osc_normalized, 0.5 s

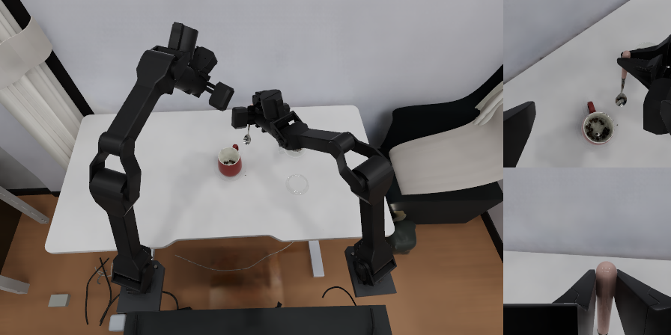R 500 -8 283, 81 39 -44, 31 -92 -26, 9. L 450 103 417, 49 -38 -78, -61 -80 0, 86. Camera -170 22 1032, 51 -3 -86, -4 -100 1

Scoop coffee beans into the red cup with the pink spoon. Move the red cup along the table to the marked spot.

[0.010, -0.116, -0.147, 0.103, 0.109, -0.078, 1.00, 0.000, 0.000, 0.000, 0.000, 0.000, 0.000, -0.99]
